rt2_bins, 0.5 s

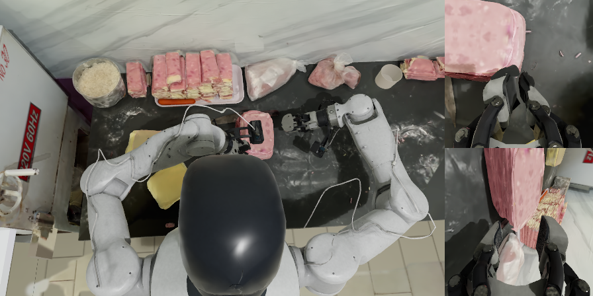R 449 -248 104, 0 88 -47, 0 47 88, 48. L 359 -90 123, 5 -57 -82, -100 -9 0, 0. Camera 35 0 1082, 34 -2 -94, -6 -100 0

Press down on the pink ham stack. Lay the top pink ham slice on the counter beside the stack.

0 128 128 128 127 128 128 152 128 112 120 128 128 128 255
